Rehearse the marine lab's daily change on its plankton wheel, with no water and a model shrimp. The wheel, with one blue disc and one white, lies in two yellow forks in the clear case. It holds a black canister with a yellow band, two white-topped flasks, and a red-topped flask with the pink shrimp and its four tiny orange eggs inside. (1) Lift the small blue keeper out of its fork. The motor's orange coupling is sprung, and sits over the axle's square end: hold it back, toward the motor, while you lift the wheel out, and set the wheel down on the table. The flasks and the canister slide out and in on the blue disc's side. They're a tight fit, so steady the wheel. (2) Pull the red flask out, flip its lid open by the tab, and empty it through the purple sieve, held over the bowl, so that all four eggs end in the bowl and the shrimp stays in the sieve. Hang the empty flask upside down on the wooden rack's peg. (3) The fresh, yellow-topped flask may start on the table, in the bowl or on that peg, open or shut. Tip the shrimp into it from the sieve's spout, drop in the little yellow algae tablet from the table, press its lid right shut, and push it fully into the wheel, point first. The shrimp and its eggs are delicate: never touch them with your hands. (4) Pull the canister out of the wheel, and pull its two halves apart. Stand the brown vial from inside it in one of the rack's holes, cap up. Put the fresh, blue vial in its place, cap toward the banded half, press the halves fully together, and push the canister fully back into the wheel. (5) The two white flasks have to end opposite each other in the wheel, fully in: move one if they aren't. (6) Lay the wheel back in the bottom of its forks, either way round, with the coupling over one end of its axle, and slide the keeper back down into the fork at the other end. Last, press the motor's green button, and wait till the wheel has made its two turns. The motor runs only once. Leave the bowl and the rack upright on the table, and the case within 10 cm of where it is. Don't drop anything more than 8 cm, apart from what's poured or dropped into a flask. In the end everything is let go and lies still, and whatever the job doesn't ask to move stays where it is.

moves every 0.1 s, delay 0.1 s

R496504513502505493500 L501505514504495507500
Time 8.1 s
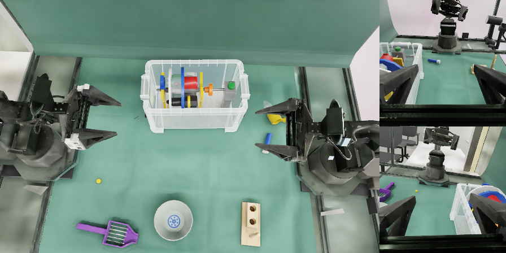C567 R545657321400500505505481598075 L461653325600501497498496400074

R493510527504510486500 L502510527507490514500
R487513544504515476494 L503511545509486521491
R484514554503517469494 L503508555509485526491
R482516561499514464492 L502509556504489526488
R488509541497508476495 L501502539498494516492
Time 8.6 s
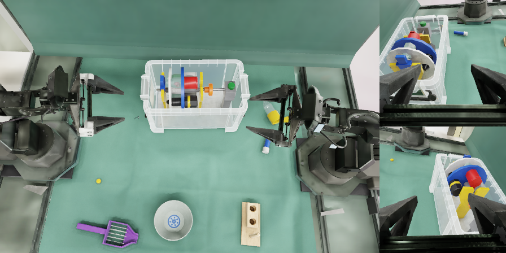C567 R541665340411537525514470594068 L462662342593534516511515402063

R486509542492507476500 L502502539494496515495
R483510547488502473495 L504503545492500515492
R482514559485500470495 L503508554490502516493
R484511556481497476494 L503505551488505508491
R484508548480494482500 L504502544488508502495
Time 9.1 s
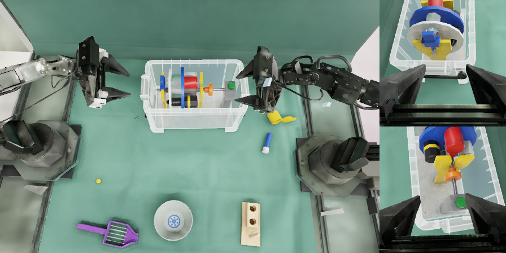C567 R536673363436575517507484598060 L463669361581559509505509401051

R484508533484493490500 L509500531491506498500
R484508523489494496500 L513500520493504496500
R484506510495496500500 L516499509497502496500
R485505502498498501500 L515498505499500497500
R490498499 L511493503501500497500
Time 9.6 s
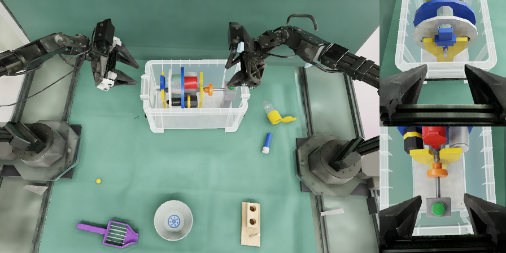C567 R532681373445583499500500600058 L467674370580559499500498400049

R493493497501499503500 L507490501501500497500
R494489497501499503500 L504488501502500497500
R495490497501499503500 L503488500501500497500
R495490496500499503500 L503488500501501497500
R495490496501499503500 L503488499501501497500
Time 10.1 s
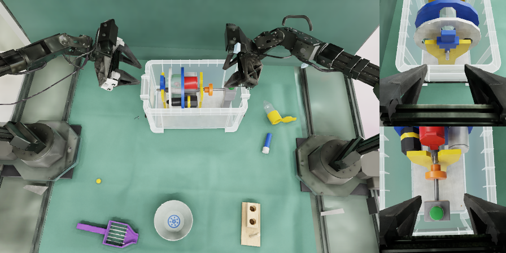C567 R531681373444583499499501600058 L468674370581559499499498400049

R496491497 L502491500
R498492498 L501494500
R499493500 L501496500
R500496500 L500498500
R500498500
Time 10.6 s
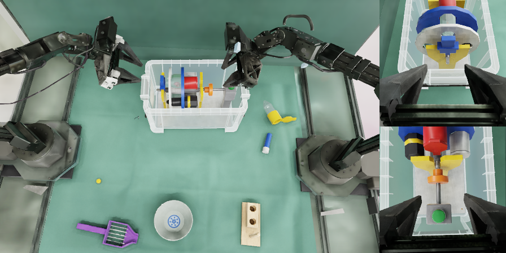C567 R530679373443582499499500600058 L469672370582557499499499400049

hold
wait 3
L511505498500499500500
L522510497
L530519496
L532522498
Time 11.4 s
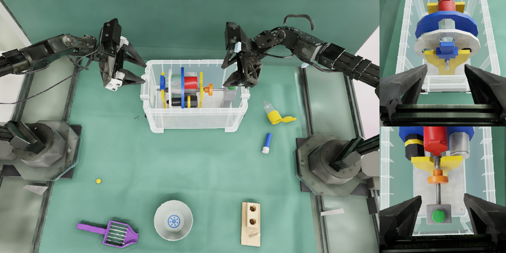C567 R529679373443582500498499600058 L473673369582557499499500400049

L527520501
L522517502
L517514502
L515513501
L510509500
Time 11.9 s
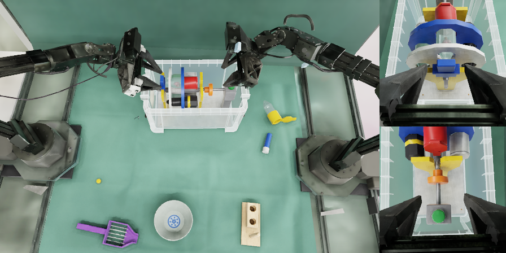C567 R529679373443582500498499600058 L484681369582557500500500400049

L505505499
L501503500
L500503500
L501503499500499501460
L500502499500499501460
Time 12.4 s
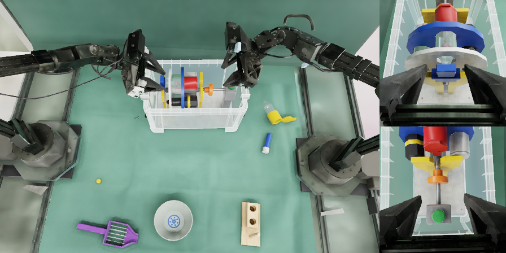C567 R529679373443582500498499600058 L485681369582557500500500400042

L500502499500500500465
L499502500499500500478
L499502500499500500478
L499502501499499500478
L499489500
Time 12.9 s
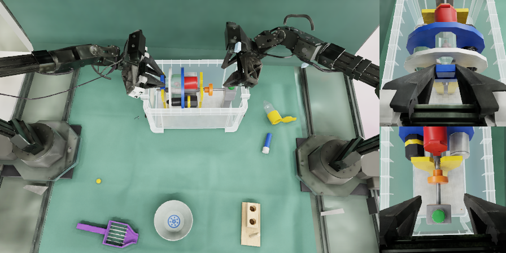C567 R529679373443582500498499600058 L486681369582557500500500400023

L499476500
L493471501
L486470501
L466478502
L449484506
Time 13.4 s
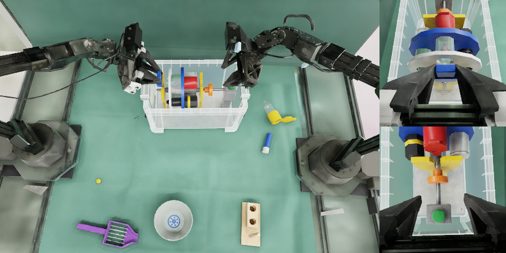C567 R529679373443582500498499600058 L481673369582557499499498400023

L436498509
L433510507
L445532504
L457550501
L469562500
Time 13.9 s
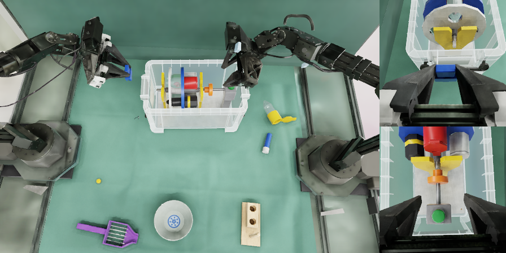C567 R529679373443582500498499600058 L457679374583556501499502400023

L475567499497499500490
L480564499496498500490
L483561499496498500490
L487551498496498500490
L489544497496498500490
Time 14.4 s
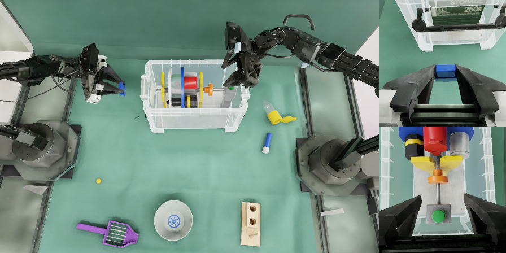C567 R529679373443582500498499600058 L449705375583556500499502400023

L492534497497498500490
L495527496497498500490
L497521496
L497519495
L497513495
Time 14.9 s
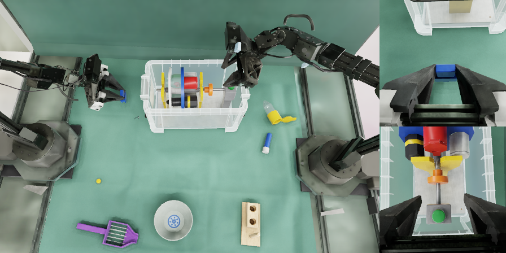C567 R529679373443582500498499600058 L448715376583556501500501400023

L497508494
L497504494
L497503494
L497503494498500500524
L497503493498500500524
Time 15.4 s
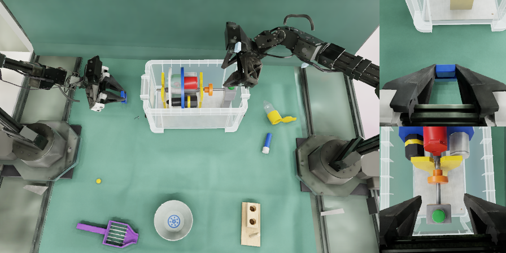C567 R529679373443582500498499600058 L448717376583556501501501400025

L498503495499500500520
L499501497
hold
hold
hold
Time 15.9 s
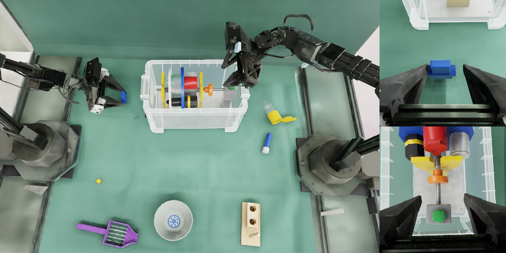C567 R529679373443582500498499600058 L447717374583556501501500400045

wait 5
L490490499
L480480499499499501500
L489466498498493502500
L504459496497490504500
L517457493497489505500
L521459493498490505500
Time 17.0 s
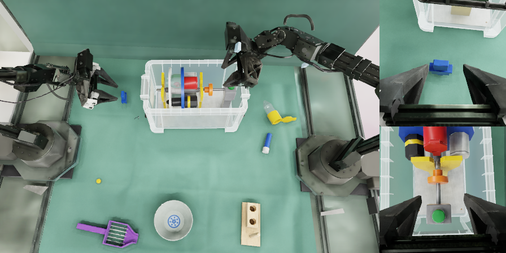C567 R529679373443582500498499600058 L445704372580560506514492401045

L522460498500489504500
L521463500500489504500
L521467501500490504500
L521469502501491504500
L520471502501491504500
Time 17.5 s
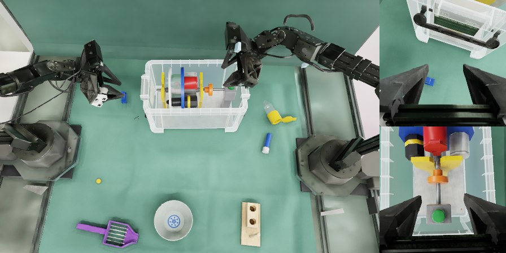C567 R529679373443582500498499600058 L452693369572568515532486406045

L520471503502491503500
R495510496 L520473503503492502496
R490522493 L520474503503492502500
R485532491 L521475502502491502500
R481536492 L523475502502491502500
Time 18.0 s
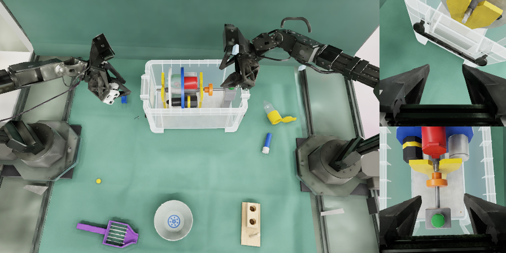C567 R526683372442581501499498600058 L458686367564574523549484414042

R483532494 L525476500501490503500
R486527495 L527476500500489503500
R490523496 L532477497499487504500
R491520496 L536476496498484505500
R495515496 L545477492495477507494
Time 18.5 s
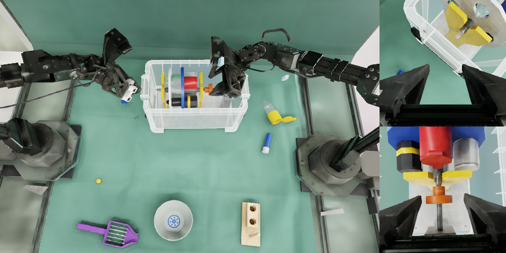C567 R520692372442581501499498600058 L467680365549582530570484430042

R499509496 L553476491494472509494
R501506496 L559476487492467510493
R501505496 L563475485491464511500
R501505496499500499460 L558474486491466510495
R501505496499500499460 L552472487491470508500
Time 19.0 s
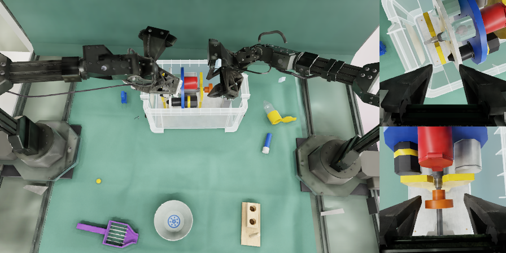C567 R519694372442581500499499600045 L489675359512593533597495478033

R508507497499500499460 L540478491494478504500
R514508501500500499464 L529486495496484502500
R520508501499500499464 L518495499499492499500
R522509502499501498463 L510500503501497497500
R518509501 L507496503502499495500
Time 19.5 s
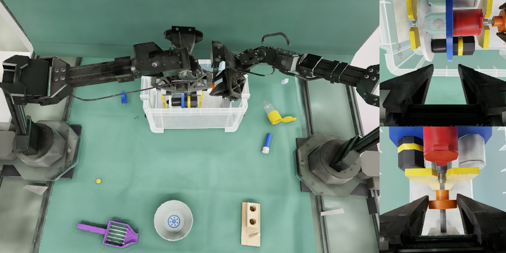C567 R522694371440580501498498600038 L499674356496596527600504500032

R512508501 L505494503502499496500
R509509501498501497490 L503493503502499497500
R509508501498501497490 L503493502502500497500
R509508501498501497490 L503492502502500496500
R509508501498501497490 L503491502503500496500
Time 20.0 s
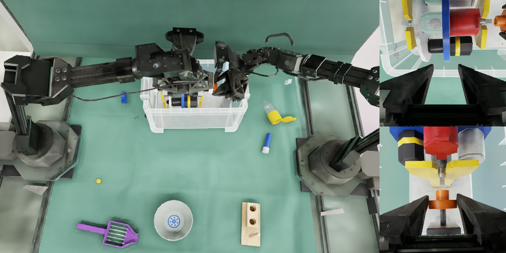C567 R523694371440580501498497600038 L500675356498596527600503500032

R508508500498501497490 L502492502502499497500
R509508500498501497490 L501492500
R509508501498501497490 L500493501
R509508501498501497490 L501494500
R509508501498501497490 L501495500
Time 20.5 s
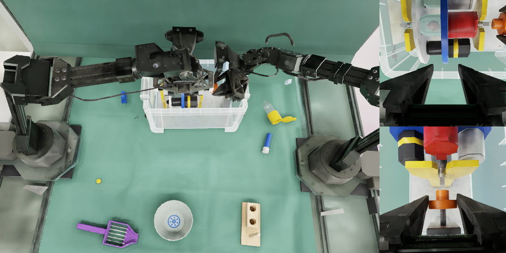C567 R523694371440580501498497600038 L500674357498596528600501501032

R509508501498501497490 L501496500
R508508500498501497490 L501497500
R509508501498501497490 L501498500
R509508501498501497490
R509508501498501497490
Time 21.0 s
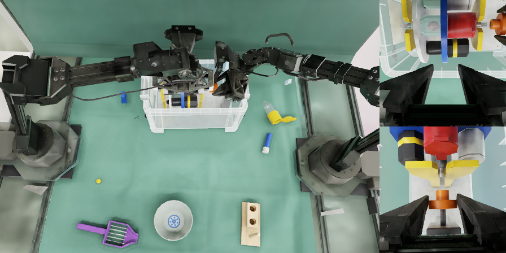C567 R523694371440580501498497600038 L500673357500596529600500501032

R509508501498501497490
R509508501498501497490
R509508501498501497490 L499510503501500500500
R509508501498501497490 L498520506502500499500
R509508501498501497490 L497529508
R509508501498501497490 L496531509
R509508501498501497490 L495529511
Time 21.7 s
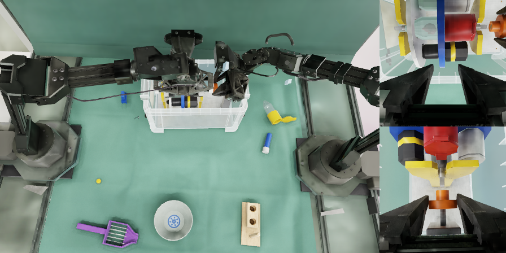C567 R523694371440580501498497600038 L501679358502595530600498500032

R509508500498501497490 L495525510
R508508500498501497490 L495522509
R509508500498501497490 L496521508
R509508501498501497490 L496516507
R509508501498501497490 L496513504
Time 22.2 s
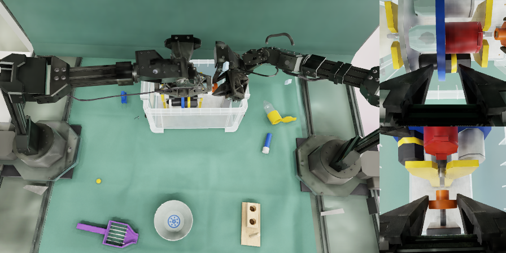C567 R523694371440580501498497600038 L501685361503595531600496501032

R508508501498501497490 L496512503
R509508501498501497490 L495511503
R509508501498501497490 L495511503500499503469
R509508501498501497490 L495510503500500503469
R509508500498501497490 L496508503500499502482
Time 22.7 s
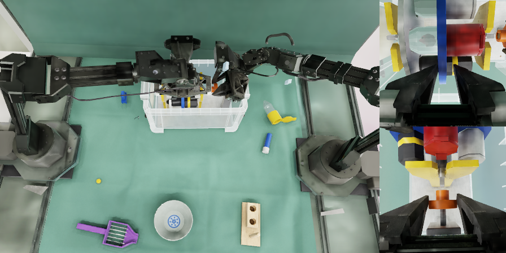C567 R523694371440580501498497600038 L500686361502595531600498501009

R508508500498500497490 L499507502500500501493
R508509500498500497490 L498507503500500501493
R507508500 L499506503500500501493
R507508501498501497490 L498495503
R508508500498501497490 L499485503
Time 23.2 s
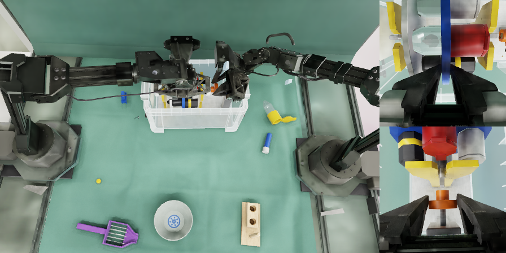C567 R523694371440580501498498600038 L500686361502595531600497501009

R508509500498500497490 L499475503
R507508501499501497490 L501466502
R507508500 L502454501
R507508501499500497490 L502445501
R507508500498500497490 L502437500502500499492
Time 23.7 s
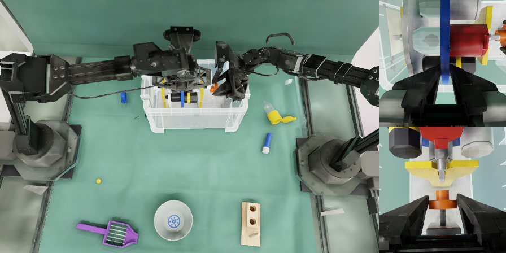C567 R523694371440580501498498600038 L499676361500595530600500501009

R507508501499500497490 L502434498
R508510500498501497490 L504434488506501499492
R508508500498501497490 L505435476509501498492
R502507500499500497490 L509454457514503499492
R497505499 L510471443518504499492
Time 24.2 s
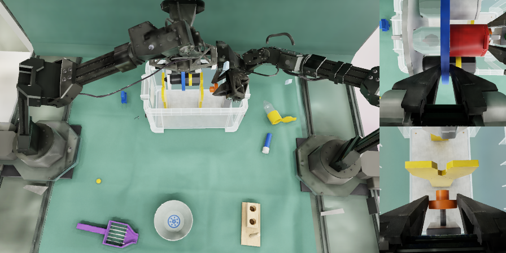C567 R523694371440580501498498600038 L500649357499592539600500503009

R494505499499500497490 L512497437520504500493
R493505499498501497490 L511512438520504499493
R497505500 L509525445520503500492
R500505501 L507527449520503500493
R502505500499500498519 L507528451520503500493
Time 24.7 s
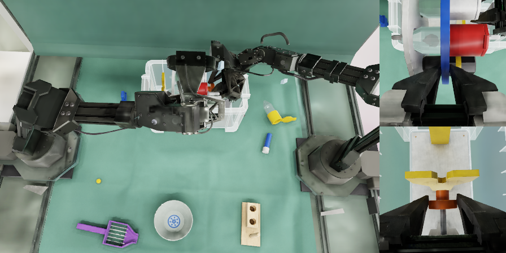C567 R520694371441581500498498600038 L504657331501578563600500499009

R503506500499500498519 L508533451520502501492
R508497501499500498517 L507537452518503500492
R514486501 L506540455517502500492
R516479503 L505544462515502500493
R516476503 L504547467514502501492
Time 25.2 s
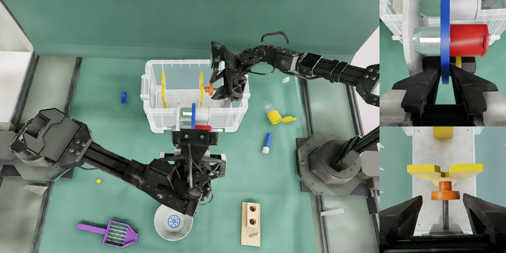C567 R523693370444583498497500600056 L507676312502560580600501496009

R513479503 L503549472512502500492
R511481502 L503551476511501500492
R507488501 L503546479509502500492
R503490502 L502542483508502500492
R501494502 L501530488505501498492
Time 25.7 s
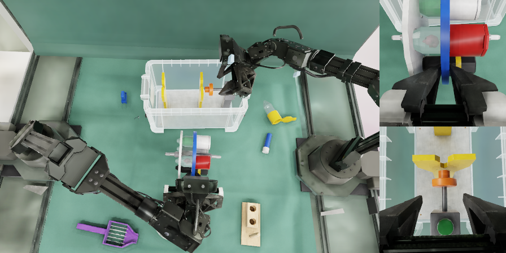C567 R527688370444583498497500600056 L508701303502549587600504495009

R501493502 L501522493503501498492
R501494502 L501516496
R501493502 L499514496
R500495502 L499513497
R500497502 L499512497
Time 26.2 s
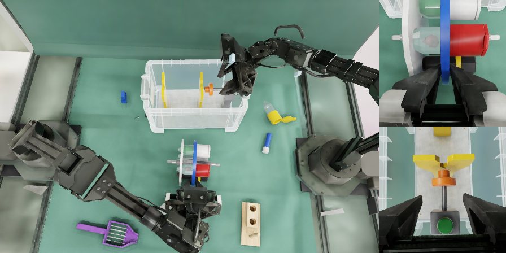C567 R528687370443582499498500600056 L508710301503548588600502495009

R500498501 L499509497
L499508498
L498507499
L498507499
L498507499500500501522
